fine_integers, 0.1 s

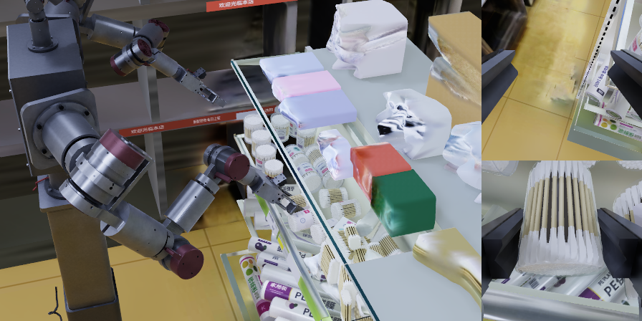R 548 -176 21, 69 11 -72, 17 -99 0, 47. L 437 291 112, 66 23 -71, 31 -95 -1, 70. Camera -2 -1525 1283, 22 76 -61, 96 -28 0
54762,-17614,2055,-28490,-2424,-11537,4664,43708,29067,11221,-27609,-4373,-11250,7008

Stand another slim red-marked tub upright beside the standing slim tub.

54765,-17623,2051,-28491,-2424,-11537,3279,43705,29072,11218,-27607,-4373,-11245,7118
